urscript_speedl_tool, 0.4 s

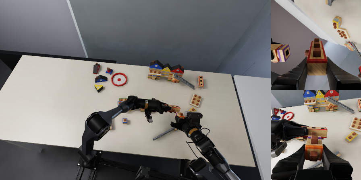R 264 806 310, -17 59 79, 96 27 0, 31. L 211 855 397, 97 25 2, -17 61 78, 31. Camera 1056, 2 86 51, 100 -3 0

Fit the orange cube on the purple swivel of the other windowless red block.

speedl(in_tool([-0.004, 0.002, 0.029, -0.02, -0.03, 0.02]), a=5) # right
rq_move(203) # right
speedl(in_tool([0.000, 0.000, 0.002, 0.00, 0.02, 0.00]), a=5) # left
rq_move(202) # left
